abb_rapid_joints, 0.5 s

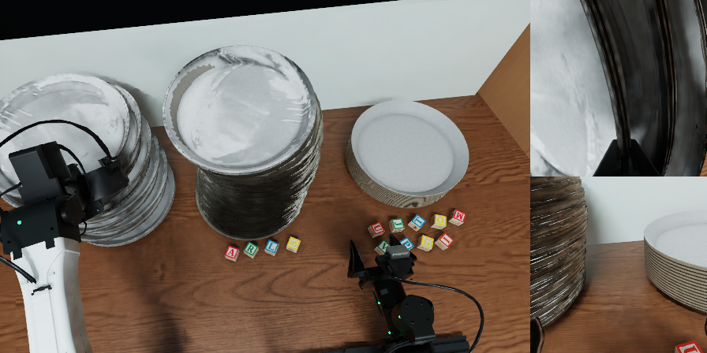R joints 2 0 0 -4 -2 5, 243 -235 176, 99 6 -8, 6 -100 -6, 92. L joints 12 88 98 -58 -9 81, 383 369 319, 60 32 -74, -67 -31 -67, 6. Camera 54 11 912, 46 -3 -89, -10 -99 -2
T_ROB_R: MoveAbsJ [2.4,-0.2,0.0,-4.1,-2.1,4.9], vmax, fine, tool0;
T_ROB_R: g_MoveTo 92.4;
T_ROB_L: MoveAbsJ [12.1,88.2,97.7,-58.3,-9.4,81.3], vmax, fine, tool0;
T_ROB_L: g_MoveTo 6.3;

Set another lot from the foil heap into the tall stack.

T_ROB_L: MoveAbsJ [11.4,98.6,126.3,-78.7,-8.6,79.2], vmax, fine, tool0;
T_ROB_L: g_MoveTo 0.0;
